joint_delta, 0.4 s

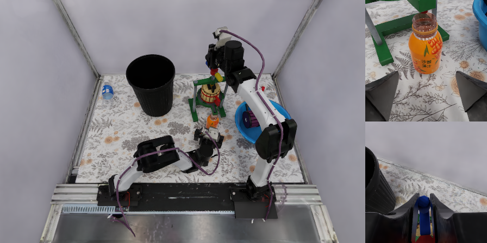R joints 20 104 104 -11 -4 2, 522 -100 361, 90 40 -20, 40 -92 -3, 18. L joints -72 130 60 65 -55 -3, 292 -123 75, 96 -29 -4, -29 -96 -2, 86. Camera -177 8 961, 51 1 -86, 1 -100 -1

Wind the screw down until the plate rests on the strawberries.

R427430413498453468482 L500500500500500500499
